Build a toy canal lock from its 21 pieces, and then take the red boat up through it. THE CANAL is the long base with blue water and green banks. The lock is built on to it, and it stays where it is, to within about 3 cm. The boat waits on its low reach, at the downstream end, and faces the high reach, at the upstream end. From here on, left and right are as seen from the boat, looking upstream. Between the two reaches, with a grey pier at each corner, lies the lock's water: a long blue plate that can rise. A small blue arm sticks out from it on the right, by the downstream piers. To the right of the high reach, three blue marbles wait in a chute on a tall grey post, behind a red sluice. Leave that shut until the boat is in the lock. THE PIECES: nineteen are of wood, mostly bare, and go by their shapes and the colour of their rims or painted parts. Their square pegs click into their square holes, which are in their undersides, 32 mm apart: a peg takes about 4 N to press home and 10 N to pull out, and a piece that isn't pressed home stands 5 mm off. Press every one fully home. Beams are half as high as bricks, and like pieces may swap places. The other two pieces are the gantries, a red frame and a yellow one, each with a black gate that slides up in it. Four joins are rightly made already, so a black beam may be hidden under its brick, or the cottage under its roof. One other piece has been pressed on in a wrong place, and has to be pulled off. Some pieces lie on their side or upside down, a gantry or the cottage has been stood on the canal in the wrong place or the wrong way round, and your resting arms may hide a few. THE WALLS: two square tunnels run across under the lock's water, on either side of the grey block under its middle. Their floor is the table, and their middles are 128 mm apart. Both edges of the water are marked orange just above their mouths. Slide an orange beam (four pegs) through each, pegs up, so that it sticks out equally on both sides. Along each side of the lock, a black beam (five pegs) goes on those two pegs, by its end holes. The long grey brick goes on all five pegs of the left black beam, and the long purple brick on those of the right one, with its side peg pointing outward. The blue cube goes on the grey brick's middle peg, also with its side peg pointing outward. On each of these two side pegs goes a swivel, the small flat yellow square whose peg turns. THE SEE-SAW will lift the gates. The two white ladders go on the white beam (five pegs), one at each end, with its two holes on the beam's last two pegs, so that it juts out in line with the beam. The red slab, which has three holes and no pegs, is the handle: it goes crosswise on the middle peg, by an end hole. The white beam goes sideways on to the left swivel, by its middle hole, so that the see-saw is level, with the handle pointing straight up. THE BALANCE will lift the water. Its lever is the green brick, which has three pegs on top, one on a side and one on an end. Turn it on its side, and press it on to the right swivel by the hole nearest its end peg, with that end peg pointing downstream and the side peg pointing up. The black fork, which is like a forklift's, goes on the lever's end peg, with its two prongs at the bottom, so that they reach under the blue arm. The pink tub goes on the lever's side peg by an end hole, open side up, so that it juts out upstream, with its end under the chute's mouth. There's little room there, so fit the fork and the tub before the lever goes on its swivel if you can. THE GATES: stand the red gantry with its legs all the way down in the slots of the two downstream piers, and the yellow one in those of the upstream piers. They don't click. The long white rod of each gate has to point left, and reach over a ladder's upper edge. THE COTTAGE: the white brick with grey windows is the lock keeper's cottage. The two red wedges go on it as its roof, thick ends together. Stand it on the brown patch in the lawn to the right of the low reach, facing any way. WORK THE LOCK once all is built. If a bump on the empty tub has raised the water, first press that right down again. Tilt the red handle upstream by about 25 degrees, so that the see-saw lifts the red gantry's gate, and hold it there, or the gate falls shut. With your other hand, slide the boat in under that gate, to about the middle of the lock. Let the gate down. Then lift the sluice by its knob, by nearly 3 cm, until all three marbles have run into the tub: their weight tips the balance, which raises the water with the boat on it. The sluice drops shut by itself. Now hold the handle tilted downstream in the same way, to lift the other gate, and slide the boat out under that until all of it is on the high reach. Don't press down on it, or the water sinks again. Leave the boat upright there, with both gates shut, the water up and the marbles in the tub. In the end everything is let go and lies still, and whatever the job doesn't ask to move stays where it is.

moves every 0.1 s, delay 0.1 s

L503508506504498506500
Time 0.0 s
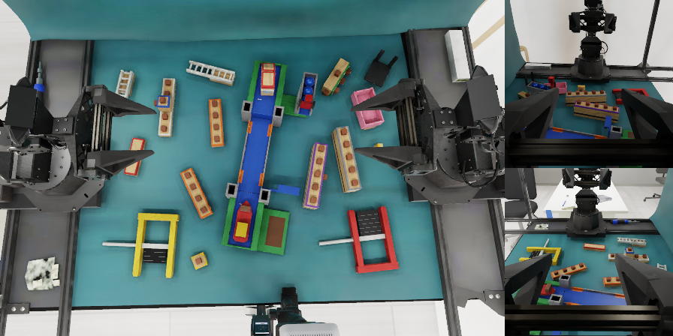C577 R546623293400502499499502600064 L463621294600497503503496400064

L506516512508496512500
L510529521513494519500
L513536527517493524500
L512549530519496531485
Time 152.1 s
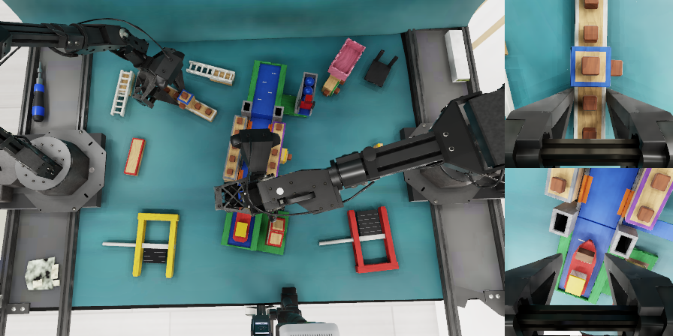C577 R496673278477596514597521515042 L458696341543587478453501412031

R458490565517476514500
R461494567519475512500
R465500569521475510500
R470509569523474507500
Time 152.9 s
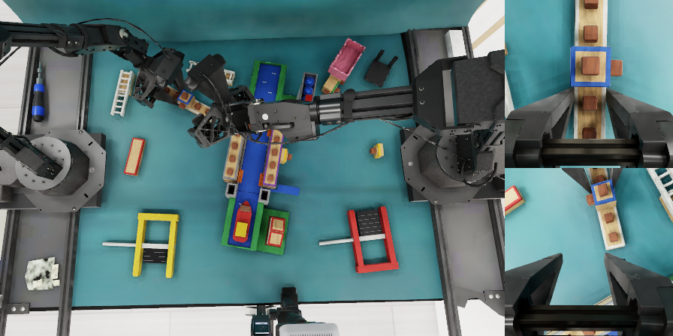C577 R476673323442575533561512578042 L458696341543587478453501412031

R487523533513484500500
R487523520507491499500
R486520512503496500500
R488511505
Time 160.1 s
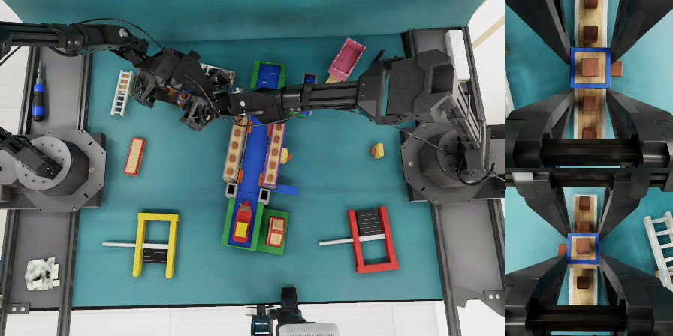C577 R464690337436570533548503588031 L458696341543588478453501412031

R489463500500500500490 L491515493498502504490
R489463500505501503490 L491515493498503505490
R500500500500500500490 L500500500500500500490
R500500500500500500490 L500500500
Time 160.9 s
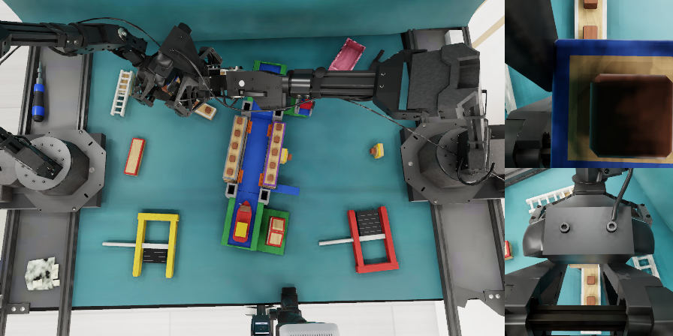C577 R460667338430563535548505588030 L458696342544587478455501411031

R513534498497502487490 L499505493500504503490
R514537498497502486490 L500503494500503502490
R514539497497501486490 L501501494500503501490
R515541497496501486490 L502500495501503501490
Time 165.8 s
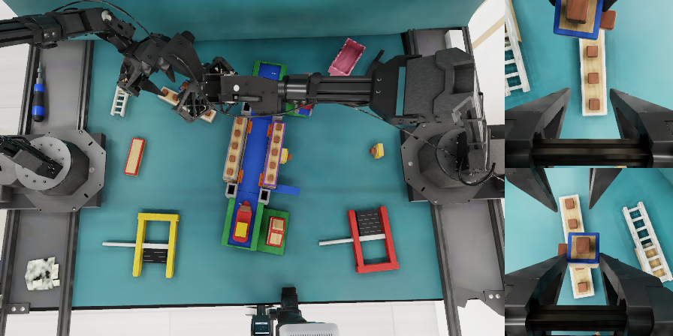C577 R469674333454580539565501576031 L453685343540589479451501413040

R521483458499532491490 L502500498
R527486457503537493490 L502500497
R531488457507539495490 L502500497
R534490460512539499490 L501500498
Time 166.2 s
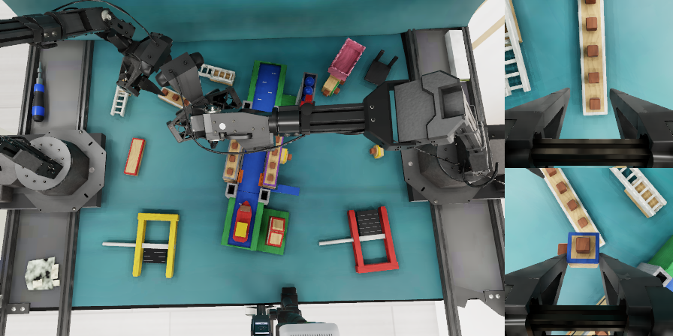C577 R479670317485583555594495533031 L453685343540589479451501413040

R535491463515538502490 L501500498
R532491466517533504490 L501500498
R530490469517530505490
R523496477514522505490
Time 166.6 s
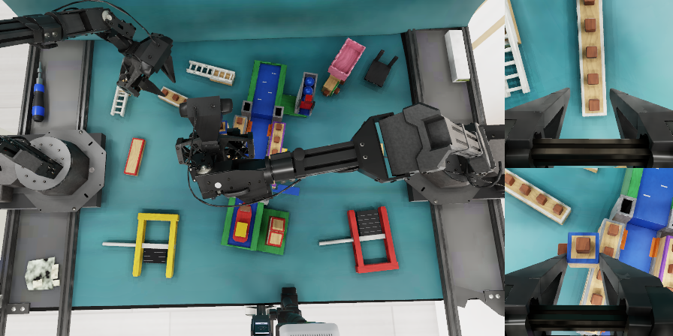C577 R488669306506573568600497496031 L453685343540589478451501413040

R517501484512515504490
R509508494507508502490
R504512499504503501490
R503509501
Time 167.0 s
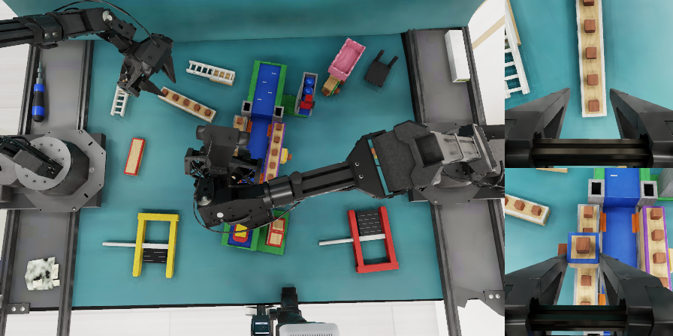C577 R492672302512568573598502482030 L453685343540589478451501413040

R502504501
R503500501
R502499501
R502499501
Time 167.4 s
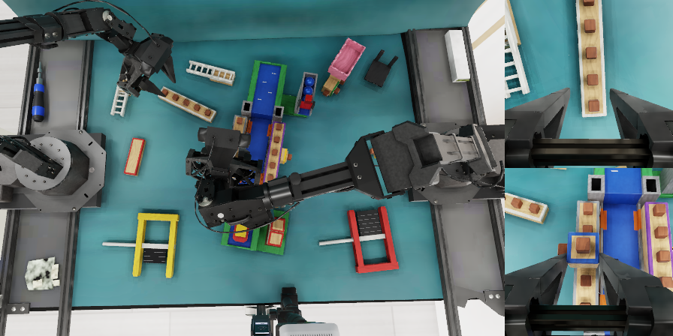C577 R492673302511568573598502483030 L453685343540589478451501413040

R502499501
R502499500
hold
hold
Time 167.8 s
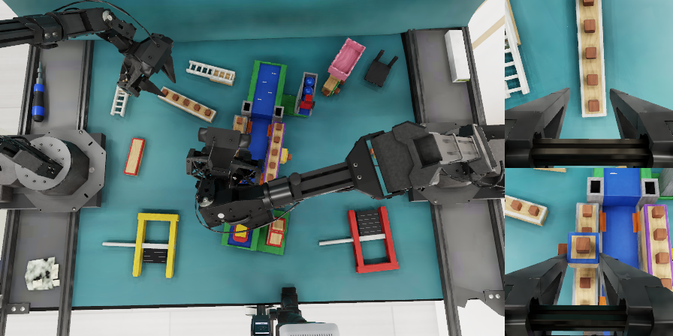C577 R492673302512566574598502482030 L453685343540589478451501413040

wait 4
R500503499
R501507499500501500490
R500507500
R500504500
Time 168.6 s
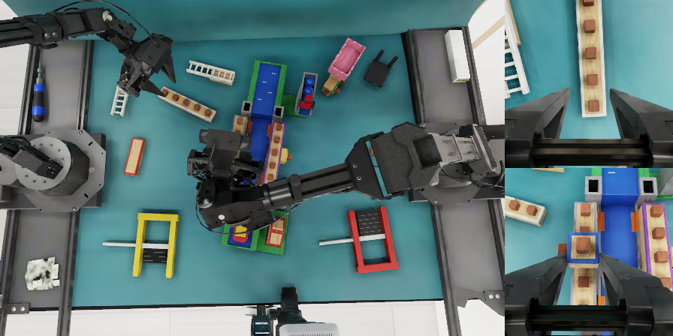C577 R493674302513566574598502482031 L454685343540589478451501413040

hold
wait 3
R499501500
R499501500
R499501501
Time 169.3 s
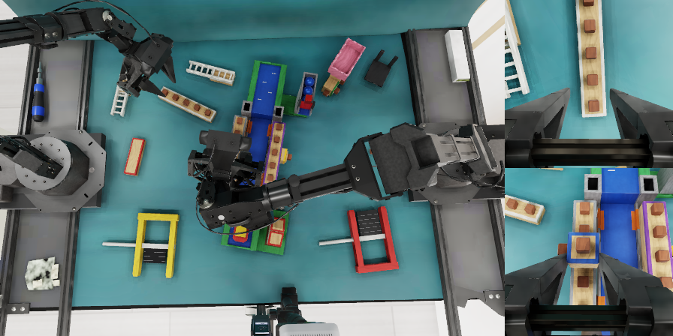C577 R493675302513566574598501482031 L454685343540589478451501413040

R499501501
R499501501
R500502501
R500503500
R500503500500500499490
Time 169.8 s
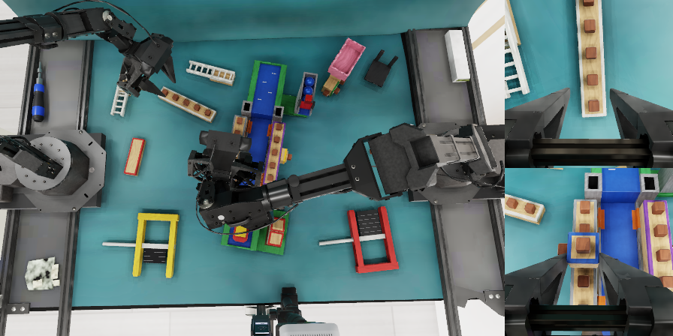C577 R492675302513566574598502481031 L454685343540589478451501413040

R500504500
R501504500
R500502500
hold
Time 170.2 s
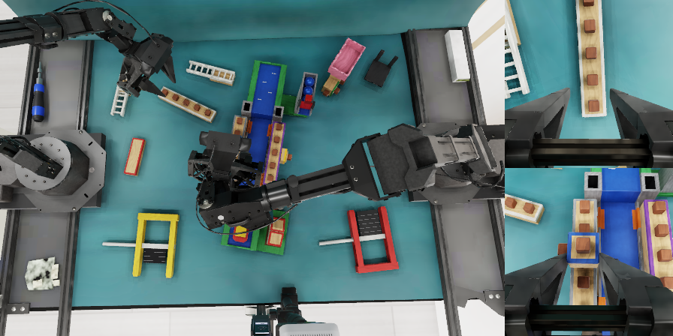C577 R493676302513566574598501481031 L454685343540589478451501413040

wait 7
R500504499
R501508498499500499490
R502512498
R503516497499500498490
R504519497498501497490
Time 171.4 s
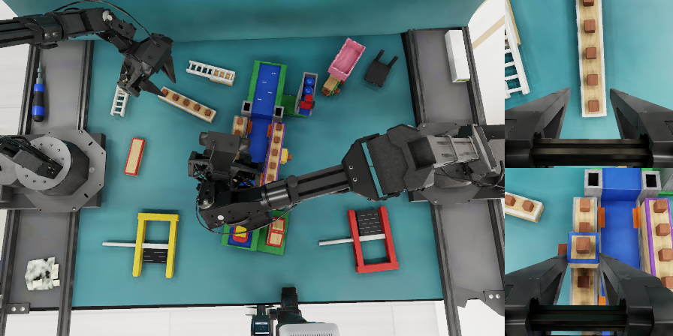C577 R492678302514566574598500482031 L454685343540589478451501413040

R505522496498501496490
R506523496498501496490
R506525496497501496490
R506525496497500496490
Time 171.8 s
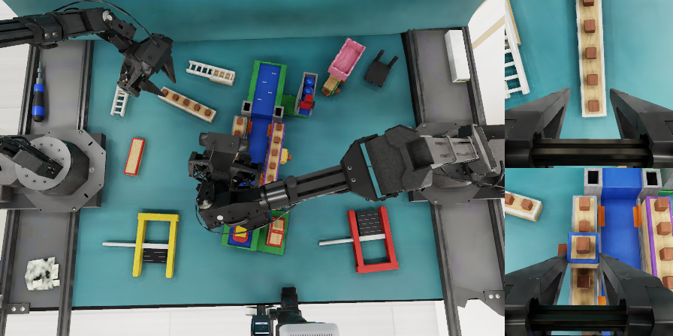C577 R492678302514566574598500481031 L454685343540589478451501413040

R506525496497500496490
R503512498499500498490
R500500500500500501490
hold
R501503500
R501503499
R501503499
R501503499
R501503499
R501503499
R501503499
R501502499500500500520
R500501499500500500520
R499497495500500500514
R499493491
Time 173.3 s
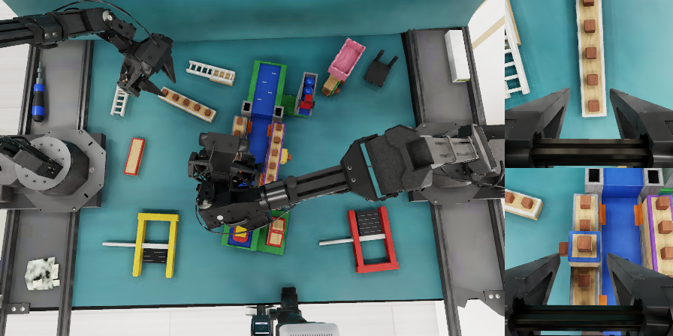C577 R492678302514567573598500481049 L454685343540589478451501413040

R497486485
R496481480
R496481480
R497484481
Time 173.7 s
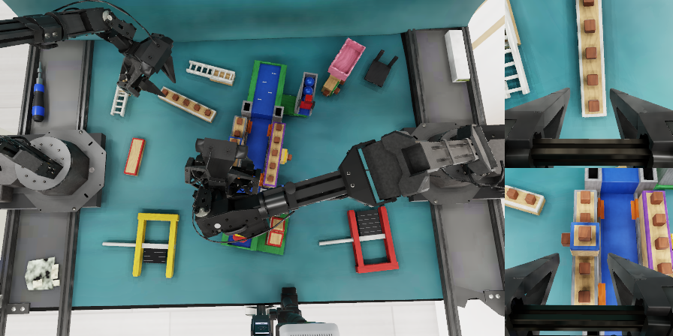C577 R491673295514567573598500481049 L454685343540589478451501413040

R498489490
R499494497
R500496500
R500497501
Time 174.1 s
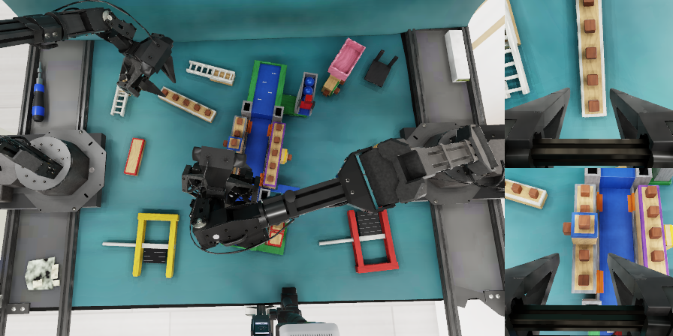C577 R491672293514567573598500481049 L454685343540589478451501413040

R500497501
R500497501
R500497500
R500498500
R500498500
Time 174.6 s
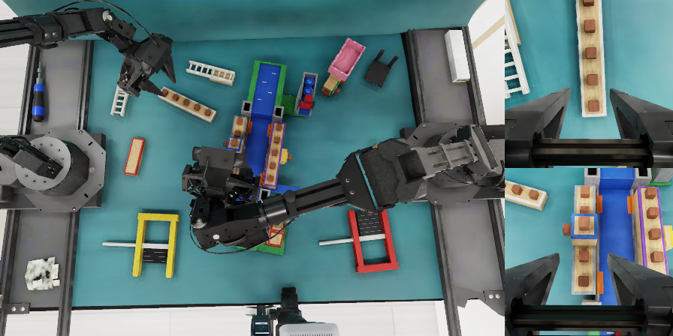C577 R491671294514566574598499482049 L454685343540589478451501413040

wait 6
R504491504498498497500
R509483508497495492500
R519483513493491484500
R527487516489489477500
R537495521485486470500
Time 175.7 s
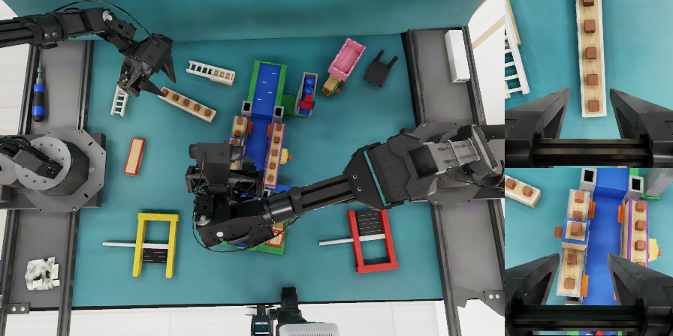C577 R496668295518568571598480495049 L454685343540589478451501413040

R544500523482484466500
R551502521479483465500
R555502518478483465500
R559503515476483466500
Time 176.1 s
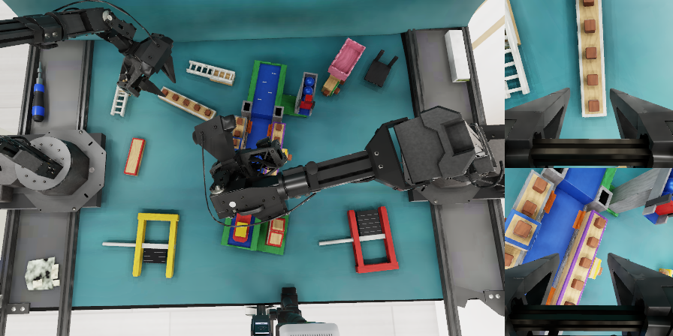C577 R516670302536572559573439531049 L454685343540589478451501413040

R562503512474484467500
R566504510472484468500
R569504508470485469500
R572504505468486471500
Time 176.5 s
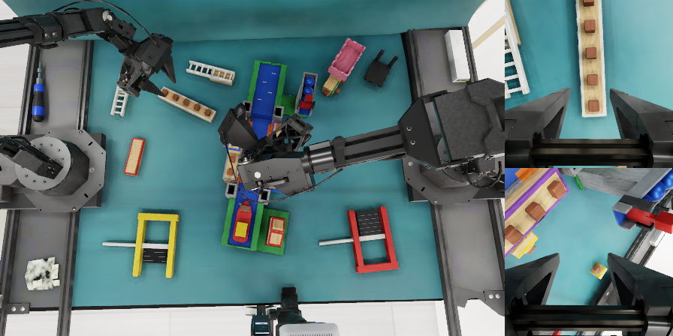C577 R539671305553573544534434567049 L454685343540589478451501413040

R574504501466486472500
R575505497463487475500
R575507494462489477500
R559516493462493484500
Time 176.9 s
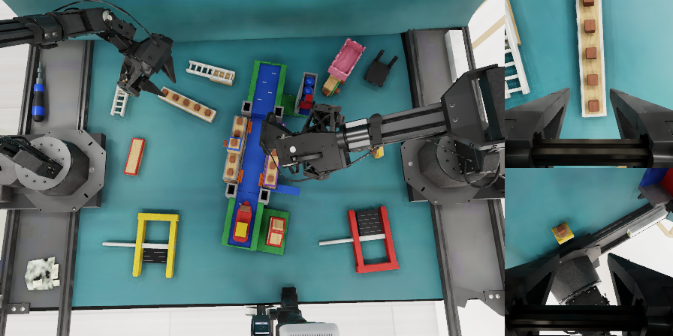C577 R563672304567570524502466594049 L454685343540589478451501413040

R544525492462497489500
R531533494471502495500
R524536496480505499500
R521531497490504499500
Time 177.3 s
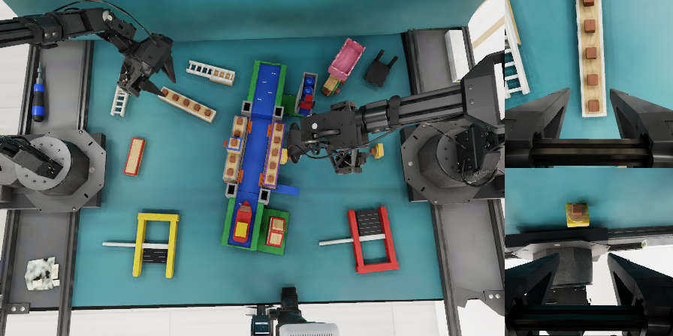C577 R573681303568573503499496600049 L454685343540589478451501413040

R521526497495503498500
R517517496497502497500
R511510496498502496500
R508507497498502496500
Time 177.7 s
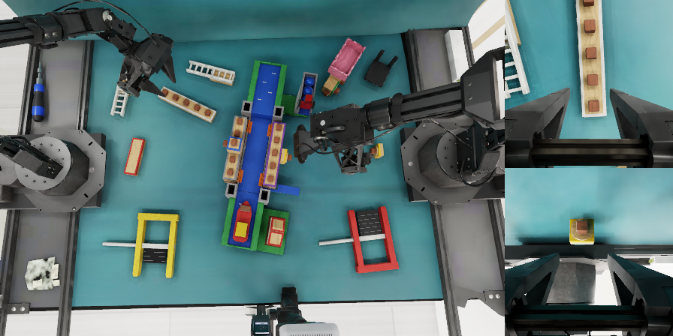C577 R575684303568574502500498600049 L454685343540589478451501413040

R507506497498503496500
R507506497498503496500
R507505498498502496500
R505504499499502497500
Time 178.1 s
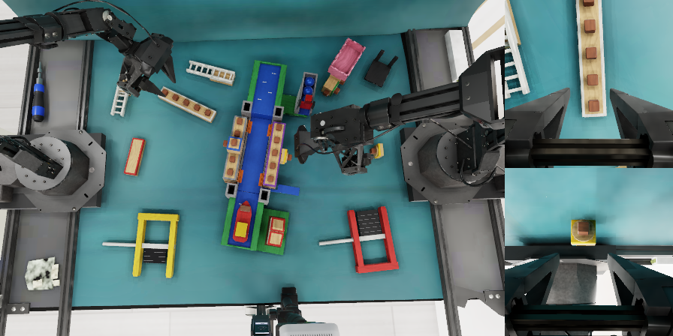C577 R576685302569572500501499600049 L454685343540589478451501413040

R503502499
R502501499
hold
hold
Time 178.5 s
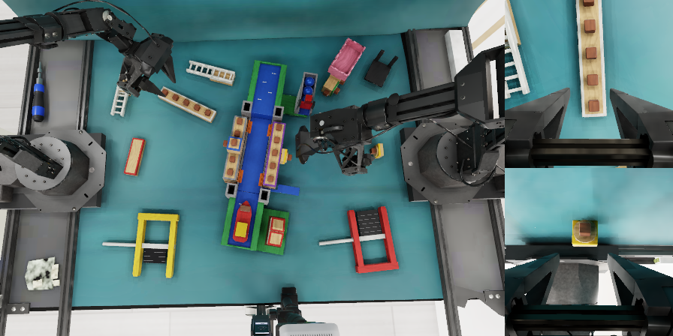C577 R577686302570571499502500600049 L454685343540589478451501413040

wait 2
R507506500
R514511500500502500500
R517516500
R518518500
R516516500
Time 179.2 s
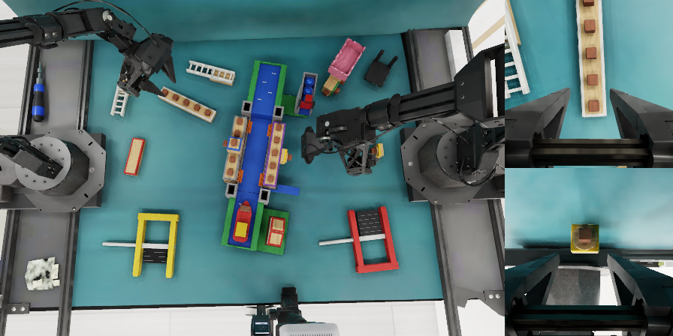C577 R583691302570571498503500600049 L454685343540589478451501413040

R512513500
R507507501
R503503501
hold
